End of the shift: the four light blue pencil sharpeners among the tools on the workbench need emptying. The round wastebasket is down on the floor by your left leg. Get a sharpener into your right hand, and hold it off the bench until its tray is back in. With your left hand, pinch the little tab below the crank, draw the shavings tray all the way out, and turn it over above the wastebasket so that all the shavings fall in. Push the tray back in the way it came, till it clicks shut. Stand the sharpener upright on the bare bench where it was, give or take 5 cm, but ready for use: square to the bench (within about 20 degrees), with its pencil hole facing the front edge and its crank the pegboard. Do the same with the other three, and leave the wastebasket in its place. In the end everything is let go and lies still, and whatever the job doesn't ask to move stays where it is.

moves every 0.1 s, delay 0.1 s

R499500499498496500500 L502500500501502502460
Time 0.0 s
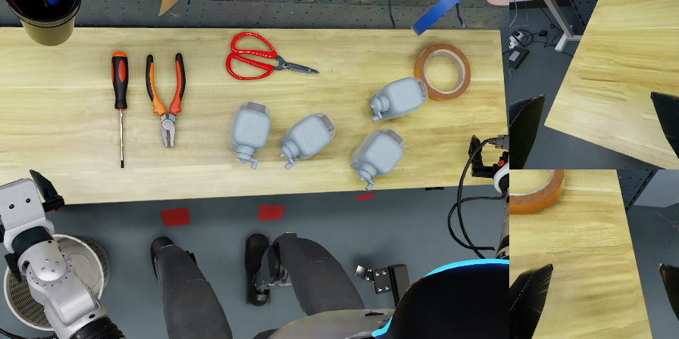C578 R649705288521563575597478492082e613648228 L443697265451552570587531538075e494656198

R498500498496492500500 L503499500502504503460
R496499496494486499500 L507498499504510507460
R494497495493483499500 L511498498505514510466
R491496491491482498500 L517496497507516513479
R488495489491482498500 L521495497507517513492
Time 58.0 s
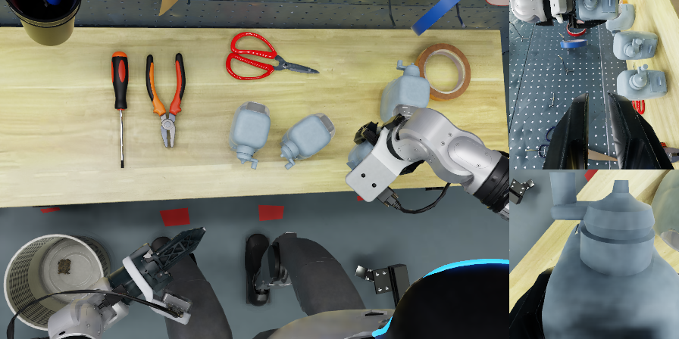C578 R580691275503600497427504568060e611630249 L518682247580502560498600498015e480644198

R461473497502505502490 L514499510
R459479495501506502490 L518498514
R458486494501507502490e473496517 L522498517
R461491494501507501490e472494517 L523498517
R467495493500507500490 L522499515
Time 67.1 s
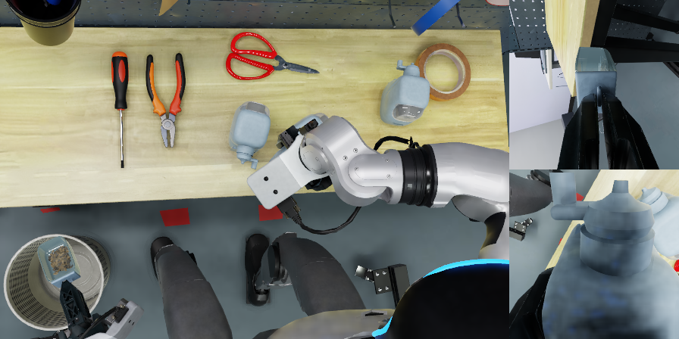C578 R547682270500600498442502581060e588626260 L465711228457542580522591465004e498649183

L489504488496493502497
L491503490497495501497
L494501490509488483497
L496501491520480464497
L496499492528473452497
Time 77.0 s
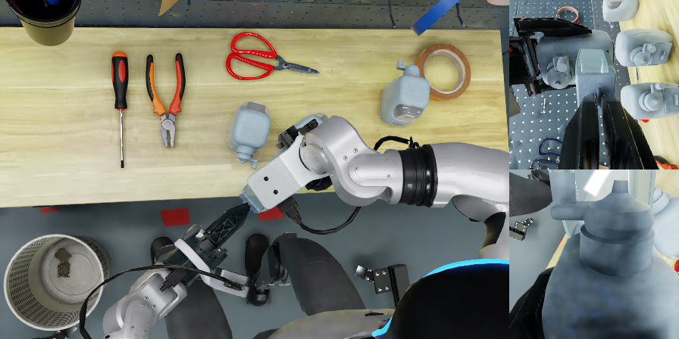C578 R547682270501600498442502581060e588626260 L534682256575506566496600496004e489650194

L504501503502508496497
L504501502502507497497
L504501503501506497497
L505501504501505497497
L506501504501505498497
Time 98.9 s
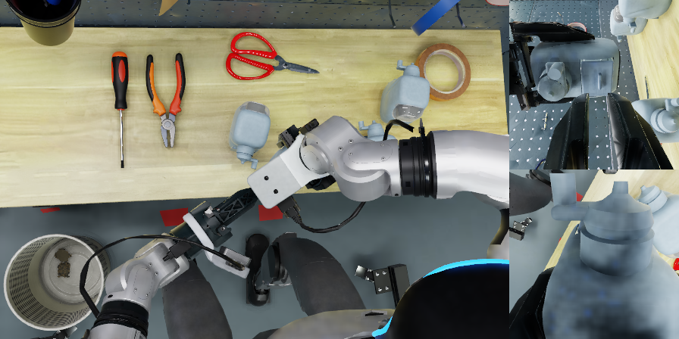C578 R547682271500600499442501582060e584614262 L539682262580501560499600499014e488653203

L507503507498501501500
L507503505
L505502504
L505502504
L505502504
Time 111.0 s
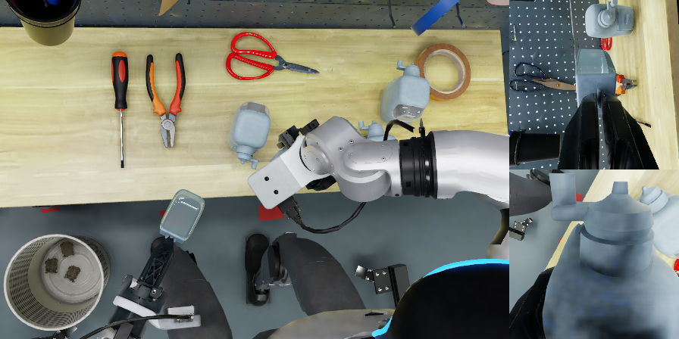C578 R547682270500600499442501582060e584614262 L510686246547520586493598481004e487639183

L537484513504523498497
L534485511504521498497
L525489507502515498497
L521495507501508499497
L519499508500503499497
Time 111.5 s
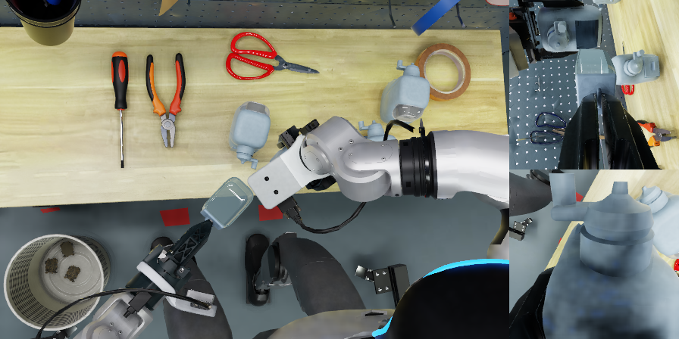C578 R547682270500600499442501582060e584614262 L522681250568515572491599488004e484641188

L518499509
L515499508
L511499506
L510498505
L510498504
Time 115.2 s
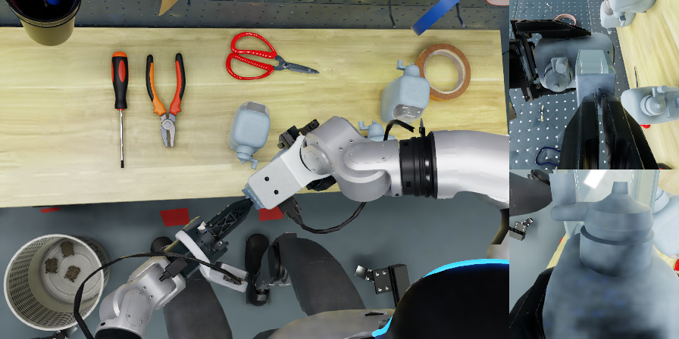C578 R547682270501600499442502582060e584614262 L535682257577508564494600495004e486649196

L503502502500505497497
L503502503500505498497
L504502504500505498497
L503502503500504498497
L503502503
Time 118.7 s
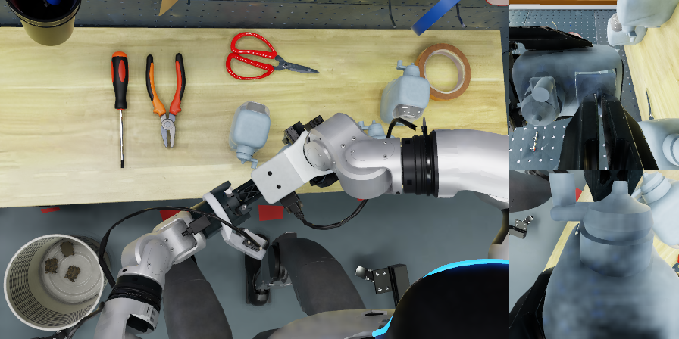C578 R549682272502600500444501583060e584614262 L545683266584505554497600496010e490655209

R495499496 L492495497501500498508
R496500496 L485493493502500497500
R499500498500505500490 L476494487502500498500
R504501503501512499490 L469494484
R506502504501513498490 L475496488
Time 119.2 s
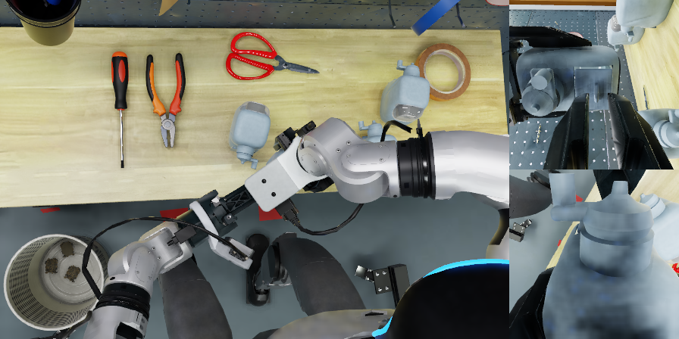C578 R546682270500600499445501584060e583615262 L537683260584503554498600496014e486652206

R507503504500517498490 L476496486502498499500
R507504505500522499490 L473498482502497499500
R509505507501526499490 L467500478501495500500
R509506507501527498490 L467499479502495500500
R511507507501527498490 L467499478502495501500
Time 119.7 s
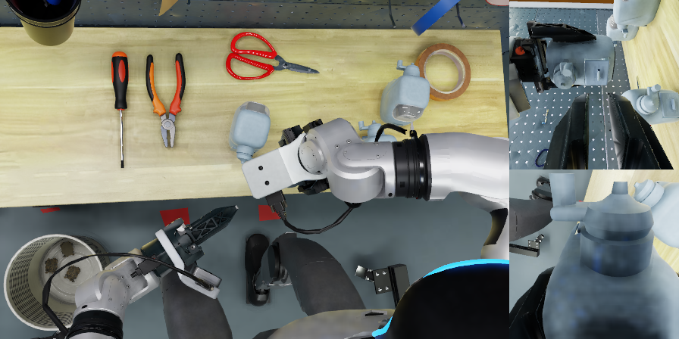C578 R547684270499600498468501595060e583619261 L526682252582501557501600497014e482647201

R512508508500527498490 L466500477502496501500
R514509508500527498490 L477500486502497501500
R513509509501526497490 L488500496
R514509508501526497490 L495500500
R514509508500526497490 L496500500
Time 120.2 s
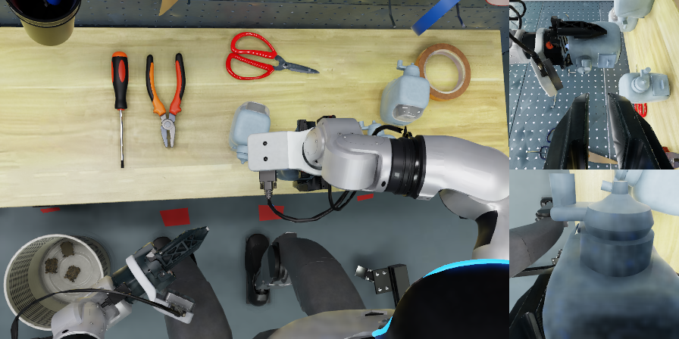C578 R550688273498600499508501600060e584627259 L519682247580500560501600499014e481644198

R515510507500526498490 L496500500
R514510506500526498490 L496500501
R515510506500526497490 L497501501
R514509506500526497490 L498501500
R516510506499525497490
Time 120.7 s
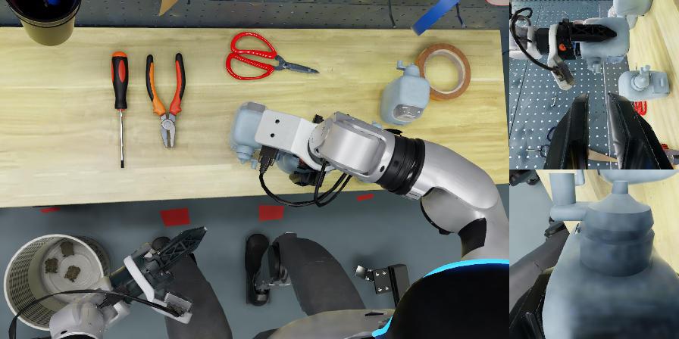C578 R553692276498600500541501591060e584634257 L518682247580501560500600499014e480644198

R515510503498525498490
R514511502498524497490
R512511500497524498490
R513511501498524498490
R514511502498524498490
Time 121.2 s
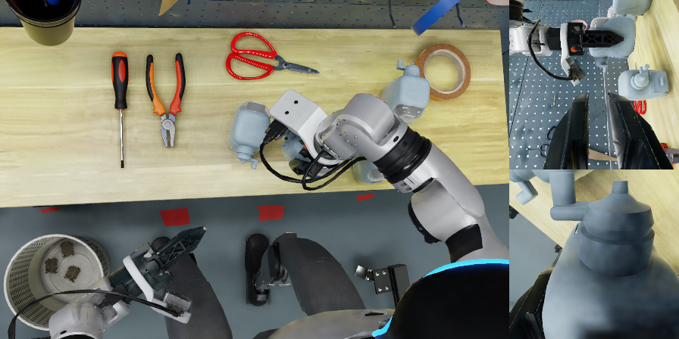C578 R557697278498600500572501570060e583638254 L518682247580501560500600499014e480644198

R513511502498523498490
R512511502498523498490
R511511501499523499490
R511510501499522499490e506504497
R509508501499522499490e507503498
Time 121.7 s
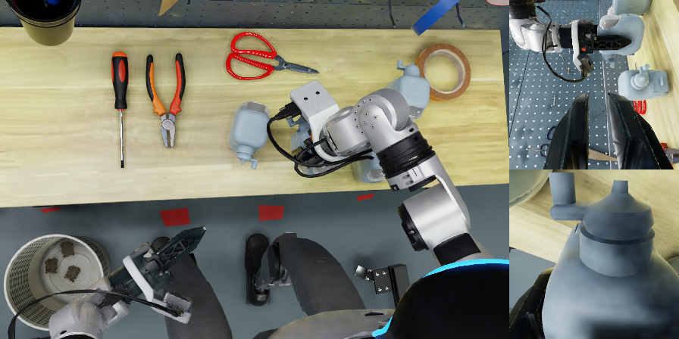C578 R562702280499600500593500536060e582642251 L518682247580501560500600499014e480644198

R507507501498522499490
R505512499498521500490
R505515498499518500490
R505514498499514499490
R503512499500509499490
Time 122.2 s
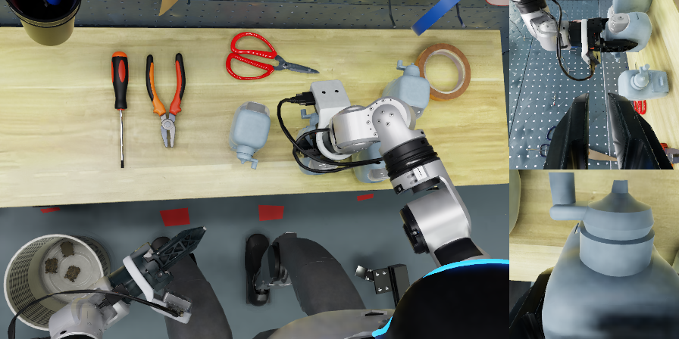C578 R563707280498600500600502507060e583643250 L518682247580501560500600499014e480644198

R503510498499506498490
R503510499500504498490
R504510498499503498490
R504509500500502498490
R504508500500502498490
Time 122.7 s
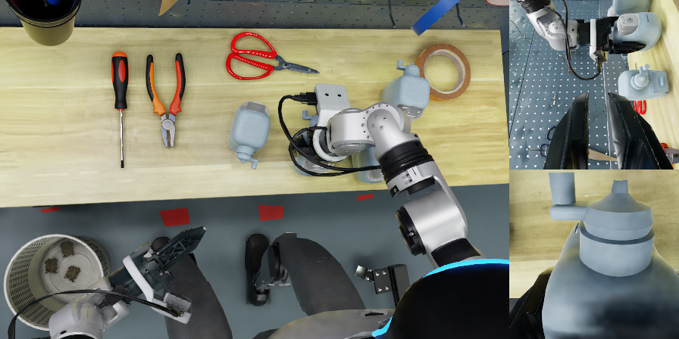C578 R563711280497600499600503496060e582643250 L518682247580501560500600499014e480644198

R504506499
R504502499500498497490
R503501499500497497490
R504501499500497498490
R504501499500497498490
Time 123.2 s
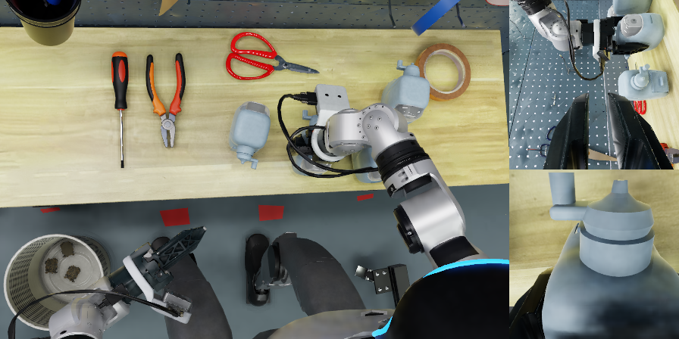C578 R563712280498600499600502494060e581643251 L518682247580501560500600499014e480644198

R504500499500497498490
R504500499500498498490
R503500499
R503501499
R502501499
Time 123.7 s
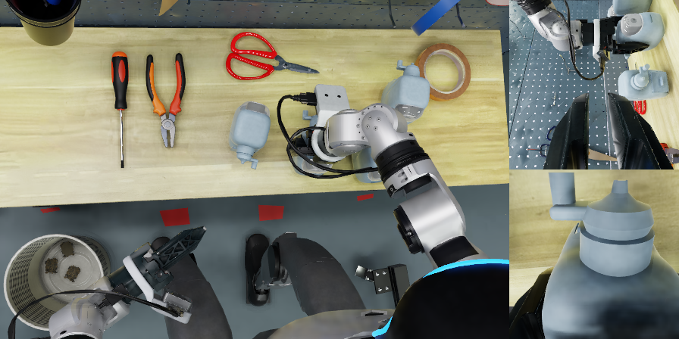C578 R564712280499600500600501496060e581643251 L518682247580501560500600499014e480644198

hold
hold
R501500499500500500521
R501500499500500500521
R500500499500500500517
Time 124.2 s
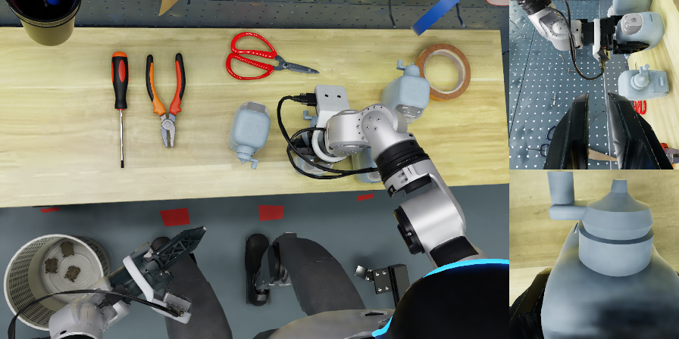C578 R565712280501600500600499497078e581643251 L518682247580501560500600499014e480644198

R498499500
R498500500
R498500500
hold
R499489500
R499478500
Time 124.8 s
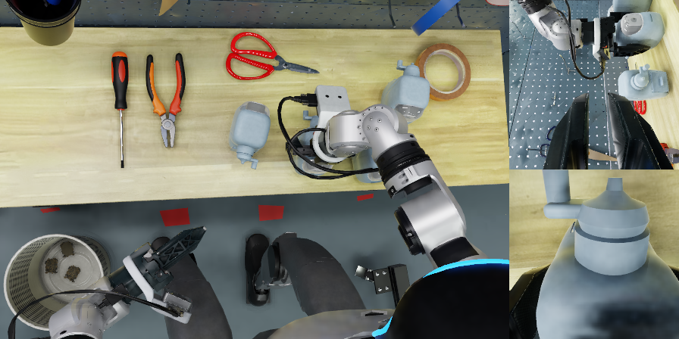C578 R565710280501600499600499497079e582644250 L518682247580501560500600499014e480644198

R498470501500497501500
R499468503500494501500
R499470502500493500500
R499472501500493500500
R497475501500487500500
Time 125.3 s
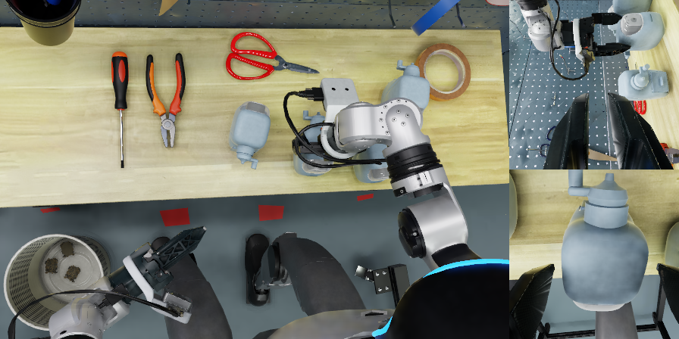C578 R565699280502600499600498504079e583645249 L518682247580501560500600499014e480644198

R496477501499481500500
R495484501499477499500
R495491499498476498500
R497495498499476497500
R499496499500476495500
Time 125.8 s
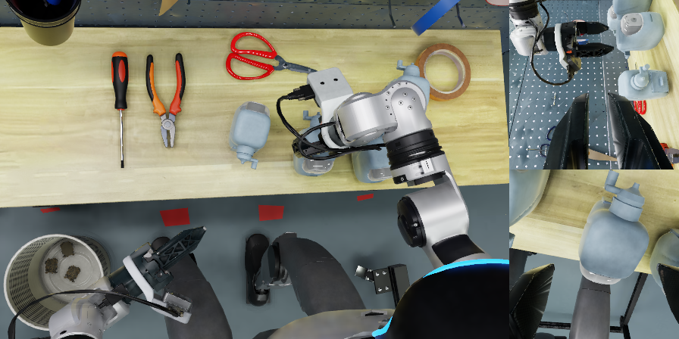C578 R562691281503600499594497535079e581640253 L518682247580501560500600499014e480644198

R497496498499476496500
R494495498499475496500
R497495499500476495500
R496494500500476495500
R496494501501476495500
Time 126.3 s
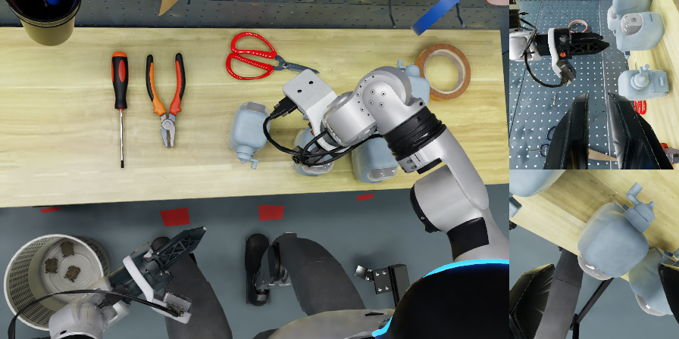C578 R558688281506600499575496566079e580631258 L518682247580501560500600499014e480644198

R497494502501477494500
R496494502502477495500
R496494505503477496500
R494495504502477497500e494479505
R495494506503477497500e494477504
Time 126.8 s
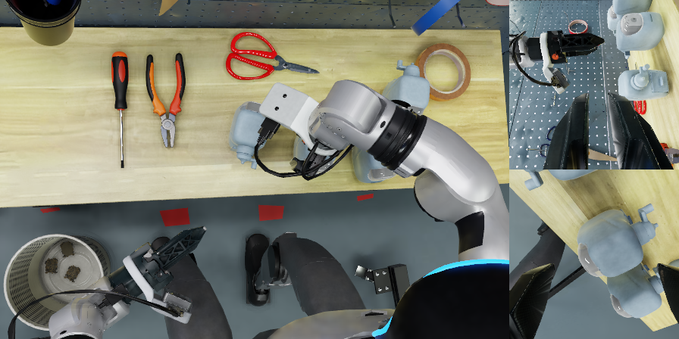C578 R554685281512599506543490590079e577623260 L518682247580501560500600499014e480644198

R495496504502477497500
R494498501501477498500
R493497505503477498500
R491496506504477499500
R492496508505477499500
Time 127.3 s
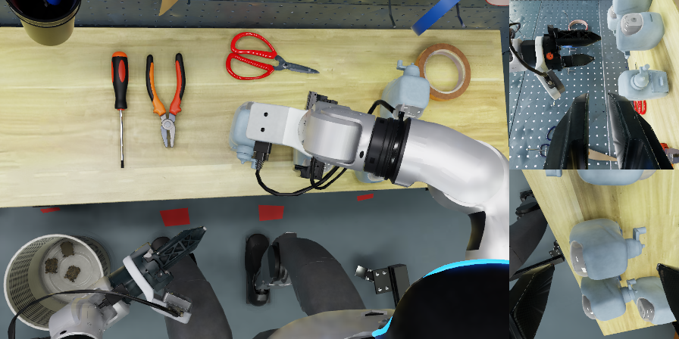C578 R552684281512599510512489599079e575616261 L518682247580501560500600499014e480644198

R490497506504477499500
R490497507505477499500
R490497508505477499500
R489499507504476500500
R489499508505476500500
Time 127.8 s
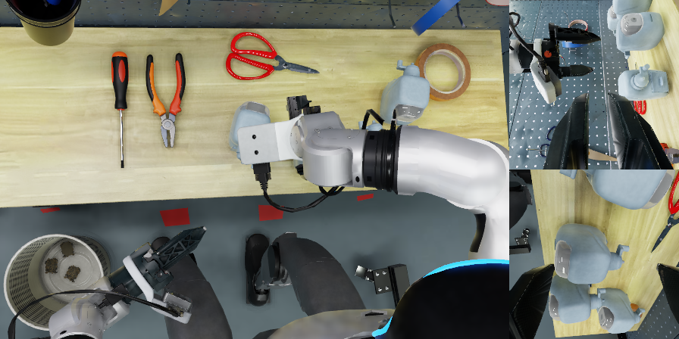C578 R548684281510598517477485596079e574613261 L518682247580501560500600499014e480644198

R488499507505476501500
R488499507505476501500
R488499507505476501500
R489499508505476501500
R489499508505476502500
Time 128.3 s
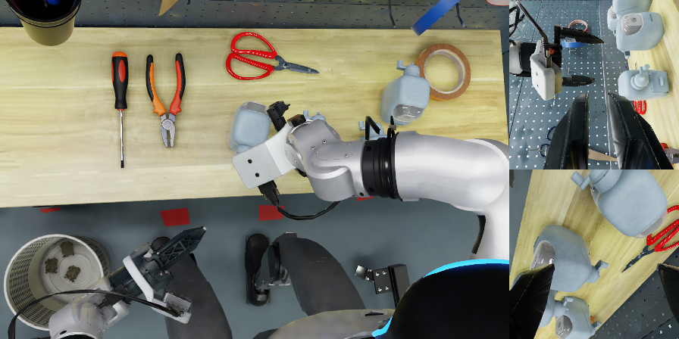C578 R544685281501597523441482579079e573610261 L518682247580501560500600499014e480644198

R489499508505476502500
R490499508505476502500
R490499508505476502500
R491499508505476502500
R491498507505475503500
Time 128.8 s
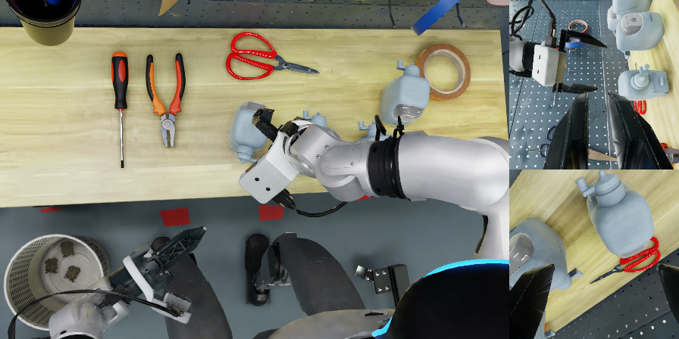C578 R541687281492597525419479556079e574609261 L518682247580501560500600499014e480644198

R493497507505475503500
R493497507505476503500
R494497506504479502500
R495497507504483502500
R497495509504490502500
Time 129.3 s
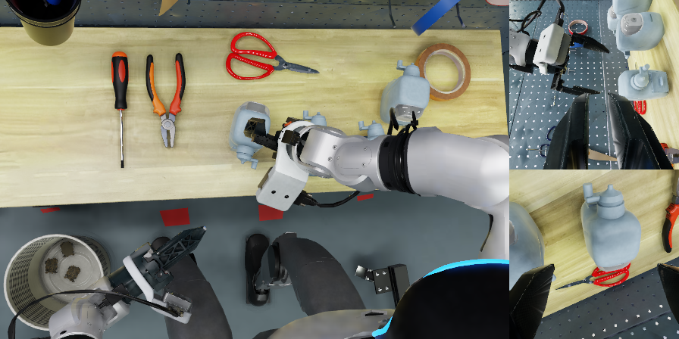C578 R539688280481596522406476524079e576608261 L518682247580501560500600499014e480644198

R498495509504496502500
R497495509503499502500
R497495508503500501500
R497495508503500501500
R498495509503500501500
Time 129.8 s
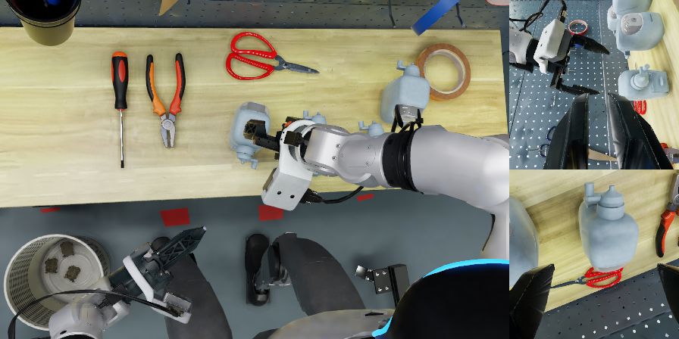C578 R539687281480595523406475522079e576608261 L518682247580501560500600499014e480644198

R498496507
R498497505
R498498502
hold
hold
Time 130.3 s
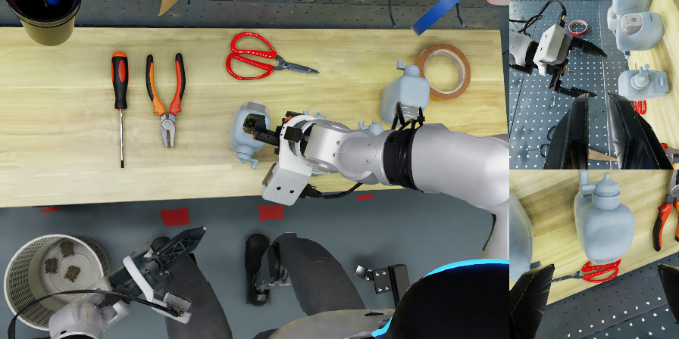C578 R539686283479595525406474521079e576609261 L518682247580501560500600499014e480644198

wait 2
R498509502
R496517504
R494525506
R494526506500499500500
R495523507
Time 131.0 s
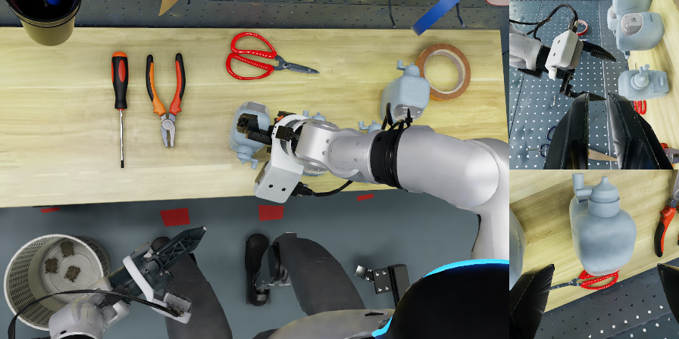C578 R536693284479595524406473521079e574614261 L518682247580501560500600499014e480644198

R497519507
R498516506
R499511503
R500509502
R500509500
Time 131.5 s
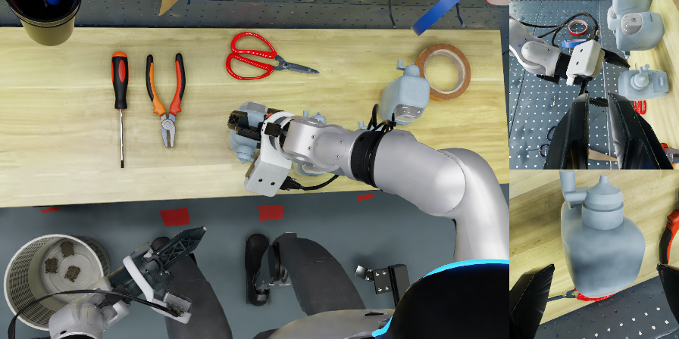C578 R535699286478594525406473521079e571622259 L518682247580501560500600499014e480644198

R499511500
R499510501
R499510501500499499500
R500509501
R501507500
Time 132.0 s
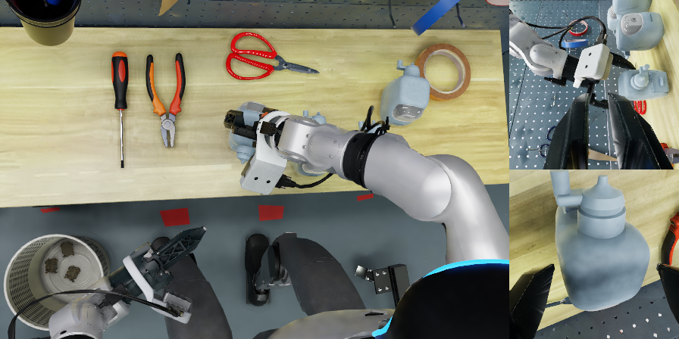C578 R534702287478594525406473520079e570625258 L518682247580501560500600499014e480644198

R502505499
R502504498
R502504497
R501503497
R501503496
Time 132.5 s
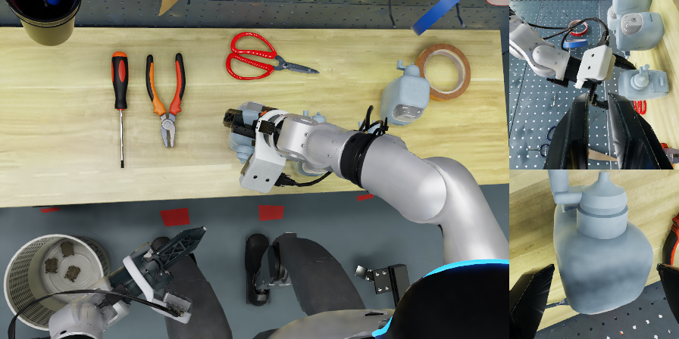C578 R534703287478594525406473520079e570626258 L518682247580501560500600499014e480644198

R501503497
R501502498
hold
hold
hold
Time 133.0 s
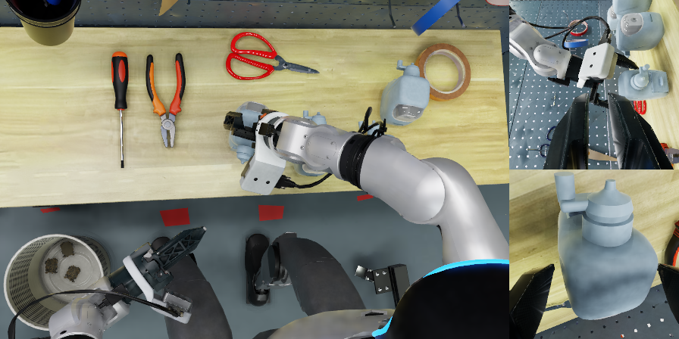C578 R534703287479595525406474520079e570626258 L518682247580501560500600499014e480644198

R500500500500500500460
R500500500500500500460
R500500500500500500460
R500500500500500500460
R499500500500500500460
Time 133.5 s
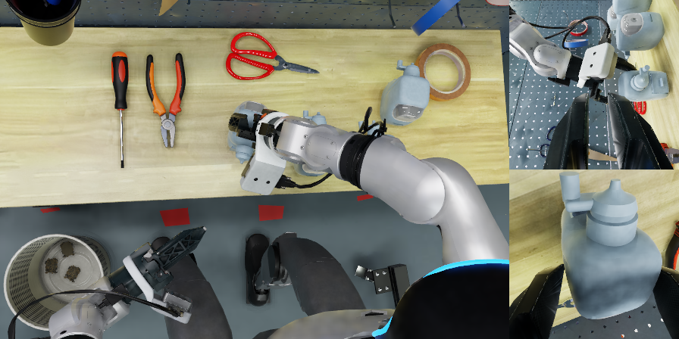C578 R534703287479595525406474520064e570625258 L518682247580501560500600499014e480644198

R500500500500500500460
R500491499500506500490
R500481498500513500490
R500483494500520501490
R501490492500524501490
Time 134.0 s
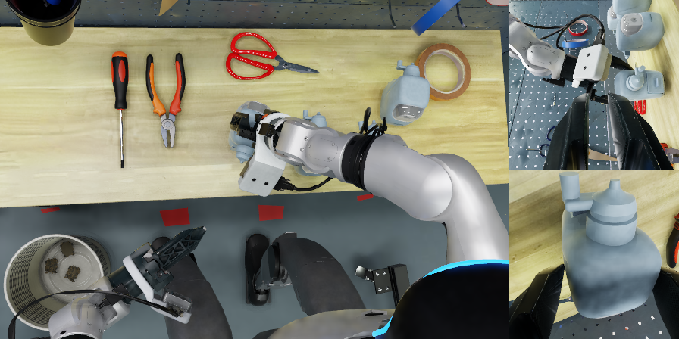C578 R534699286482595527408474530063e570623258 L518682247580501560500600499014e480644198

R502496489500525501490
R502496490501525501490
R501497488500524501490
R502497488500524501490
R502498487500524501490
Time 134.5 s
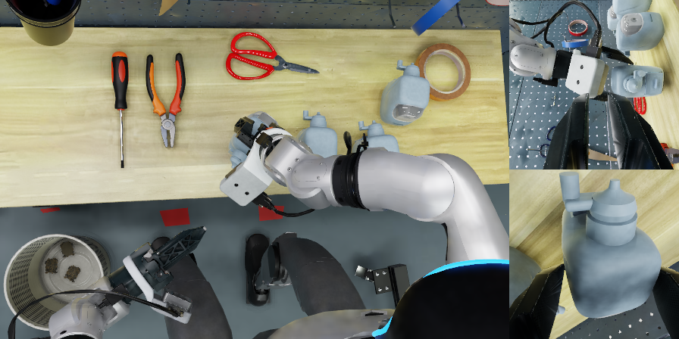C578 R536699281494594532427474563063e568623258 L518682247580501560500600499014e480644198

R502498486500524501490
R502498487500524501490
R503498487500524500490
R502500488500524500490
R502502491501524500490
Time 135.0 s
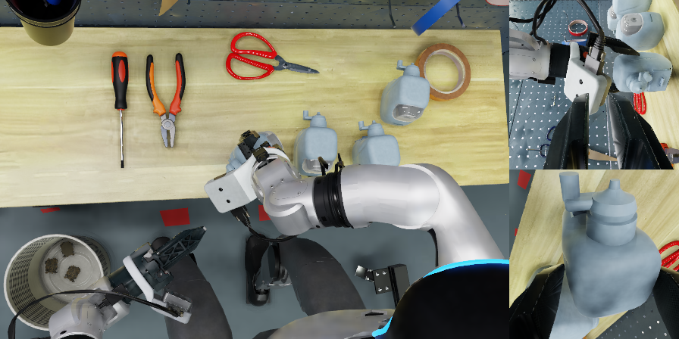C578 R537699275506595532454474585063e565627255 L518682247580501560500600499014e480644198

R502501496501517501490e497513493
R501502499501511501490e499510495
R500503502501507501490
R499505503501508500490
R498506500501508501490
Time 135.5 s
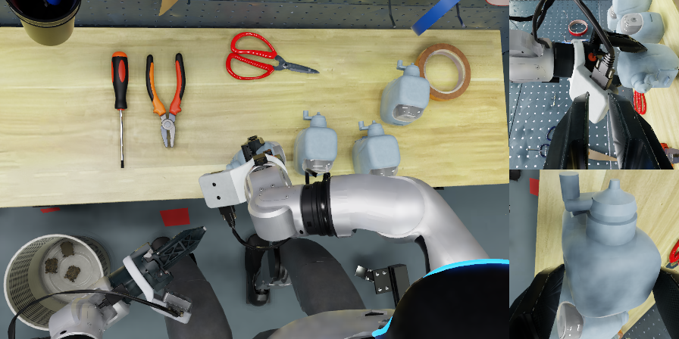C578 R538702273512595530469474592063e563632252 L518682247580501560500600499014e480644198

R498507500501507501490
R499504501501505501490
R499501503
R498500501
hold
